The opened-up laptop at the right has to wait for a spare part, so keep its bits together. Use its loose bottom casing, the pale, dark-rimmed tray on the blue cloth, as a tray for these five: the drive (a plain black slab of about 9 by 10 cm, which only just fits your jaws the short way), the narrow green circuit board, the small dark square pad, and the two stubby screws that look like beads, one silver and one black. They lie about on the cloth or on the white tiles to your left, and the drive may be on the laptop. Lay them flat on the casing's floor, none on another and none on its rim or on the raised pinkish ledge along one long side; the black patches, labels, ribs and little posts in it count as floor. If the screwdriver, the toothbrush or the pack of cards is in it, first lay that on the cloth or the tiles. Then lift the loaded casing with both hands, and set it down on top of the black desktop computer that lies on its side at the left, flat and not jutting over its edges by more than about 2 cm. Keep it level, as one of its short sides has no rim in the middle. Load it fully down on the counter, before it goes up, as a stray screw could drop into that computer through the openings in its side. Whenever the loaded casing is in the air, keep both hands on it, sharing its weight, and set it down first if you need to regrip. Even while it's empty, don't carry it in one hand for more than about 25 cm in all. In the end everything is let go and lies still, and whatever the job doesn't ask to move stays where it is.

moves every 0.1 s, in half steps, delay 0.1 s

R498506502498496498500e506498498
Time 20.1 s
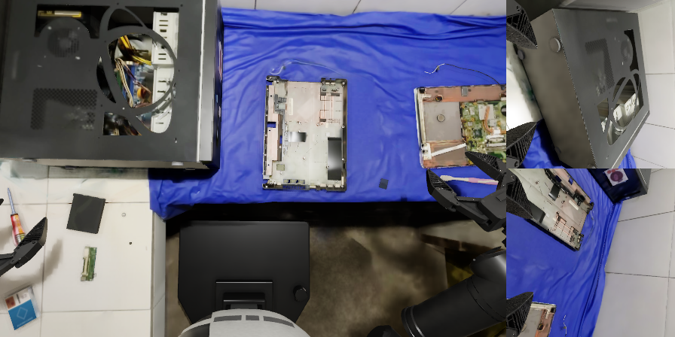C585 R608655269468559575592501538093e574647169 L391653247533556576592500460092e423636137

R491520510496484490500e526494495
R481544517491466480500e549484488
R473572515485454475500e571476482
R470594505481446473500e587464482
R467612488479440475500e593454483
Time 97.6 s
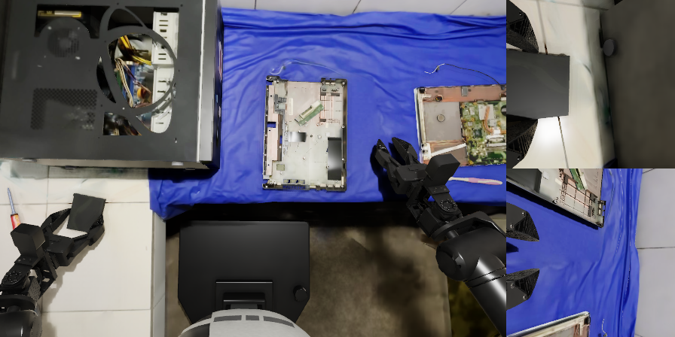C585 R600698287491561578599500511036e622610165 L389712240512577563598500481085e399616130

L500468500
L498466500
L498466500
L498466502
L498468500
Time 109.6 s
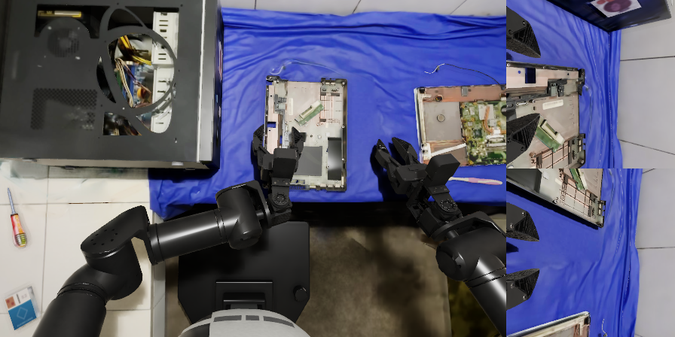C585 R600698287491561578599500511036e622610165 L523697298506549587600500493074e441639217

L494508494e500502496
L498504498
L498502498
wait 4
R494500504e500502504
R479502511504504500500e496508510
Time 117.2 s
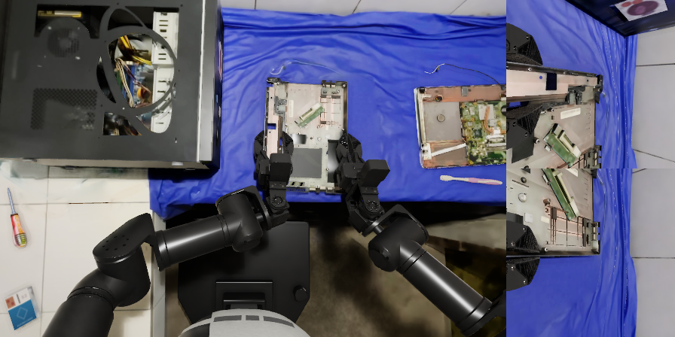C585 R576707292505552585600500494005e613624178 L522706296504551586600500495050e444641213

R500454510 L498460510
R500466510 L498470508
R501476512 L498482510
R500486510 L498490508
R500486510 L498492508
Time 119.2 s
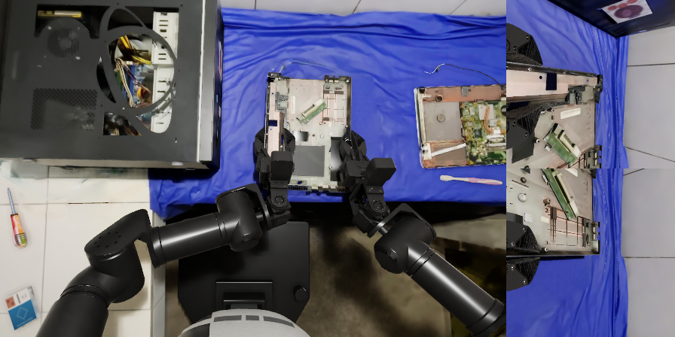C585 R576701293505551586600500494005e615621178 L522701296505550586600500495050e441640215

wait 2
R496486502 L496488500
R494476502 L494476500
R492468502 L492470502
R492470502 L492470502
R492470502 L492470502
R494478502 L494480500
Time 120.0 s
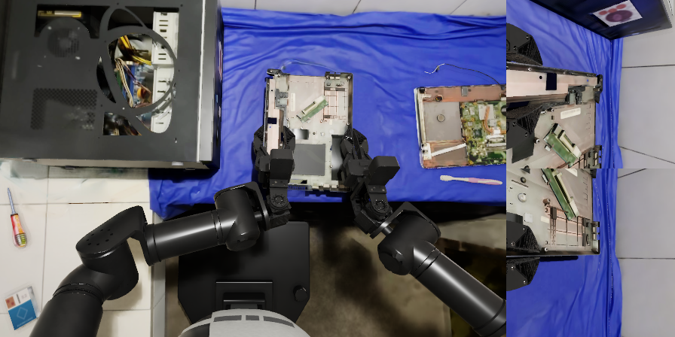C585 R575695294505551586600500494005e617618178 L521695297505550586600500495050e438639217

R494478502 L494480500
R494476500 L492476500
R494468502 L492470502
R494468502 L492470502
R492470502 L492470500
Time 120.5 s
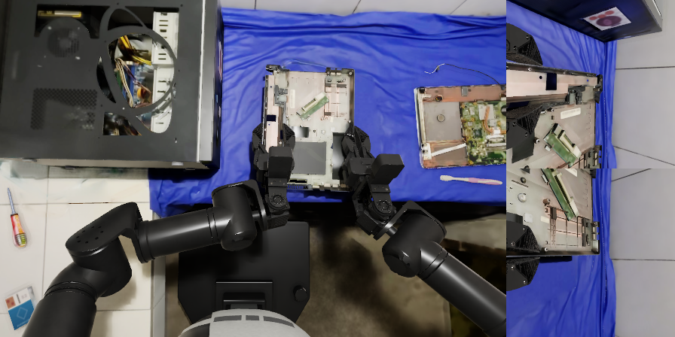C585 R574689294505551586600500494005e619615179 L520689297505550586600500495050e435637219

R492470502 L492470500
R492468502 L492470500
R494468502 L492470502e492502496
R494468502 L492470502e492502494
R492470502 L492472498
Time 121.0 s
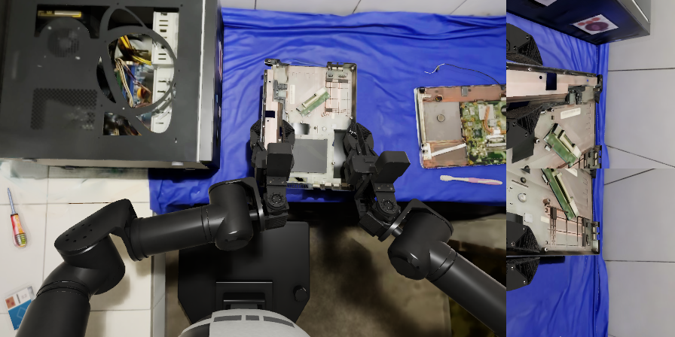C585 R572681294505550586600500494005e621612179 L518681298505550586600500495050e433636220

R492470502 L492472498
R492468502 L492470500
R494468502 L492468502
R494468502 L492470500
R494468502 L492470500e496502496
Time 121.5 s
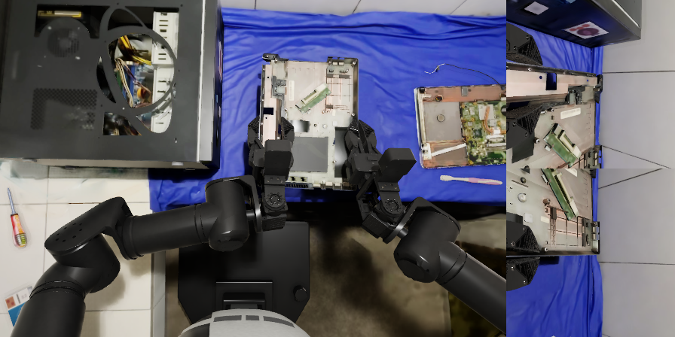C585 R571674294505551586600500494005e623608180 L517674298504550586600500495050e430635221

R492468502 L492470500e498504494
R490470502 L490472500
R488472505 L486472501
R486470505 L486472503
R486470505502498500495 L486470503
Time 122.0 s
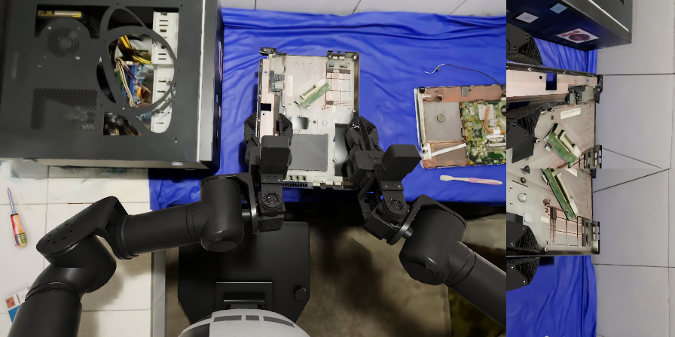C585 R569667295505551586600500494005e624606182 L514667298504551586600500495050e428635221

R486470505 L486470503e494502494
R486470503 L486472503e496504492
R486470503 L486474501
R486472505 L486474501
R480476507 L480478503500498500490
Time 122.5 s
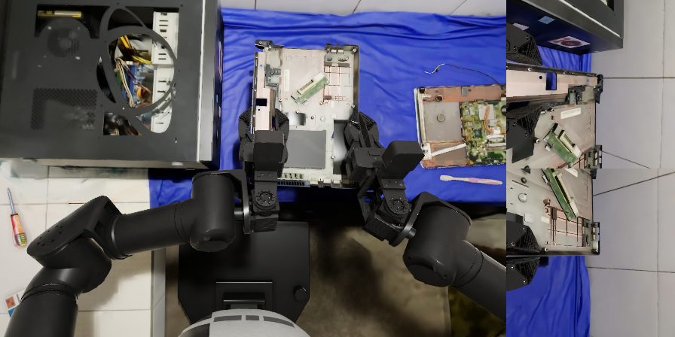C585 R565661296505550586600500495006e624605183 L511660299505551586600500495050e426634221

R476480507 L474480505
R472482507 L472482505e485504489
R472482507 L472482505e487506485
R472484505 L472486503
R472486505 L472486503
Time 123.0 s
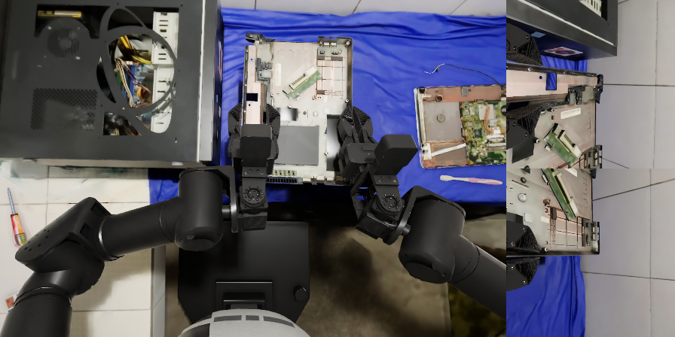C585 R560656297505550587600500495005e622608186 L506656300504551586600500496050e422634220

R472486505 L472486505
R474486507500498500495 L474486505502498502490
R472490507 L472490505e487504487
R468496506 L468496506e485506481
R466500506 L466500504
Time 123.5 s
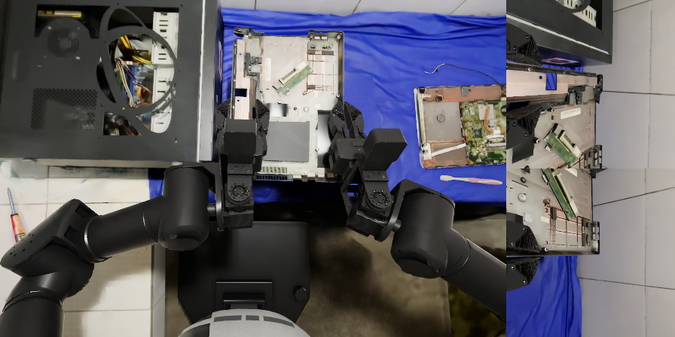C585 R554653299504550587600499495005e619613190 L500653302503550587600500496050e418633219

R466498506 L466500506
R468498506 L466500506
R466498508 L466500506
R466498508 L466500506e481502485
R468498508500498500495 L468500504500498500490e485504483
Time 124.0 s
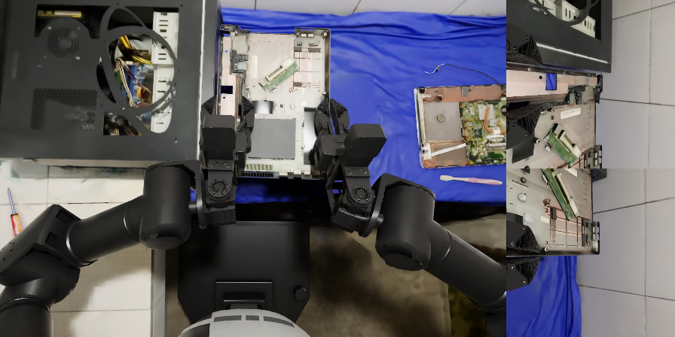C585 R546653301504550587600499496005e613619195 L491652304503550587600500496050e411632216

R468500506 L468500504
R468500506 L468500506
R466500506 L466500506
R466502506 L466502504
R468502508500498500495 L466502504
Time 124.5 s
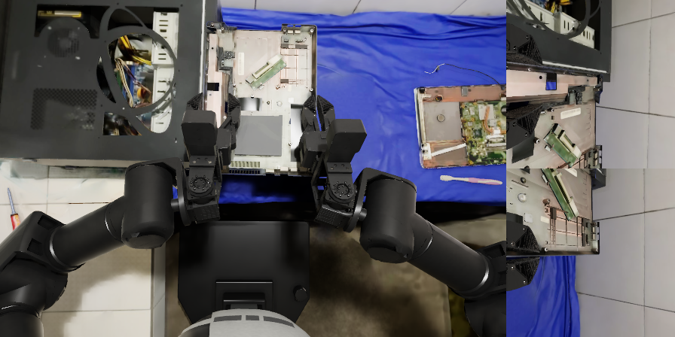C585 R538653303504550587600499496005e608623199 L484653305503550586600500497050e406631213

R468502508 L468502506e483498485
R468500508 L468500506500498500490e485500485
R468500506 L468500504
R468500506498498500495 L468500504
R468500506 L468500506
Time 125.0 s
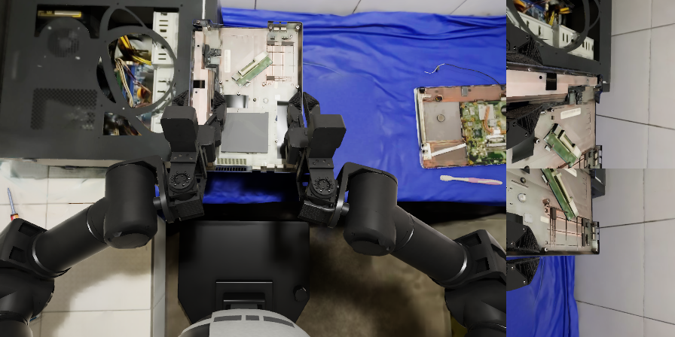C585 R531653305503550586600500497005e602627203 L477653306502550586600499498050e401629210

R468500506 L468500506
R468502506 L468500506
R468502506 L468500504
R468500506 L468500504500498502490
R468500508 L468500506
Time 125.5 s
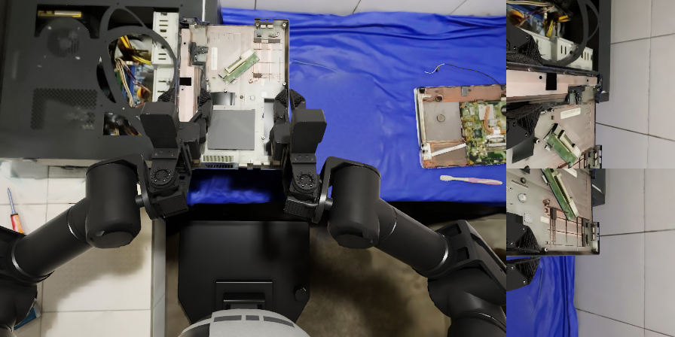C585 R524653306502551586600500497005e595629207 L470653308502551586600500498050e396626208

R468500508500498500495 L468502506
R478500503e478514501 L478502503
R478500503e476514499 L478502501
R474502503 L474502503
R468502506 L468502504
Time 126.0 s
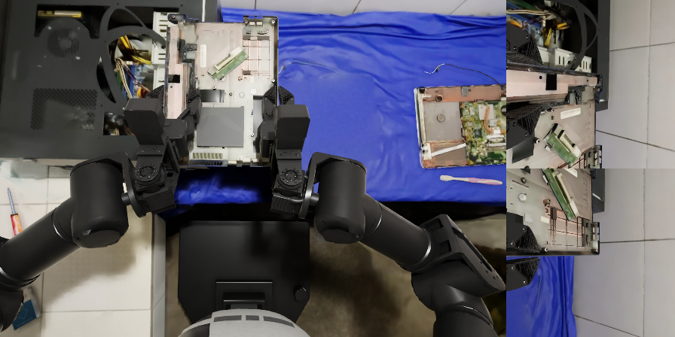C585 R519653308502550586600500498005e590632209 L464653309502550586600500498050e393624206

R468500506 L468502504500498500490
R468500506 L468502504
R468500506 L468502506
R468500506500498500495 L468500506
R468500506 L468502506
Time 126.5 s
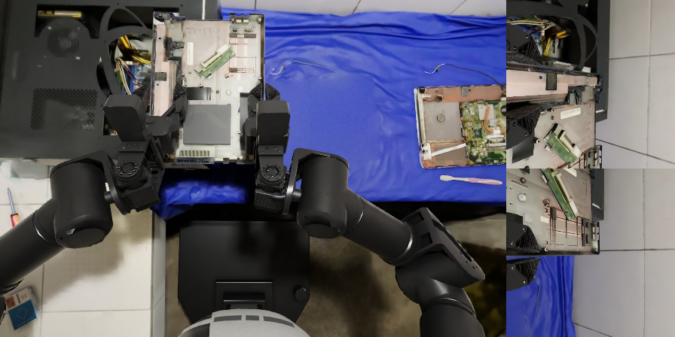C585 R511653310502550586600500498005e583634212 L457653311501551586600500499050e388620204

R468500506e466512504 L468502506
R466502506e464512502 L466502506
R468502506 L466502504500498500490
R468502506 L468504504
R468502506 L468502506
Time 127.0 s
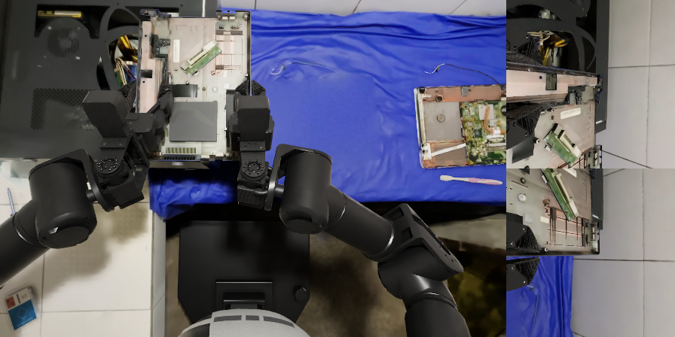C585 R504653311501550586600500499005e576635214 L450653312501550586600500499050e384616201

R468502506500498498495 L468502506
R468500506 L468502506
R468500506 L468502506500498502490
R468502506 L468502506
R468502506 L468502506
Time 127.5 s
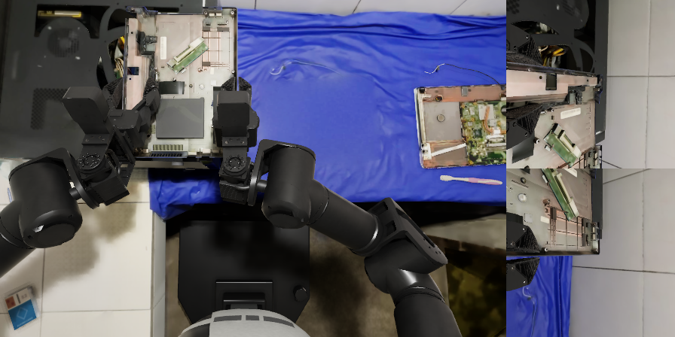C585 R497653313501550586600500499005e569635217 L443653314500550586600500500050e380612199

R466500506 L466502506
R466500506 L466502506
R468500506500498500495 L468502504
R472500503 L472504503
R474500503 L474504503
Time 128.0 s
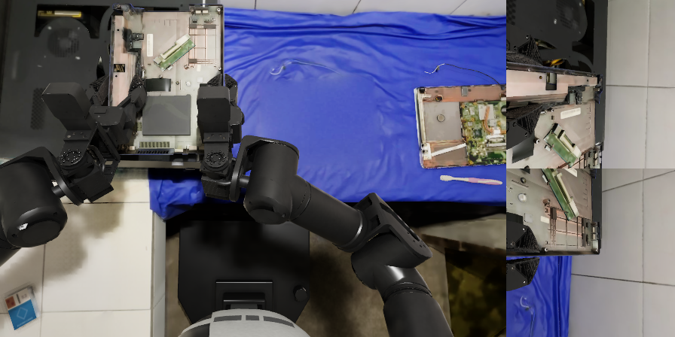C585 R490653315501550586600500499005e563634219 L435653315500550586600500500050e377608197

R476500503e491488516 L476504503500498500490
R478500503e495486518 L478502503
R482500503 L482502503
R486504501 L486506503
R488510501 L488512501
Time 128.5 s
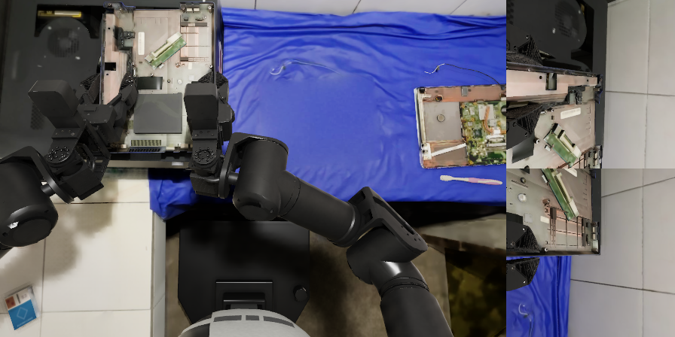C585 R485654316500550586600500500005e561632222 L431653316500550586600500500050e376606196

R488512499 L488514501
R490512498e502492508 L490514500
R490510498e504490510 L490512500
R492508498 L492510500
R492508498 L492510498
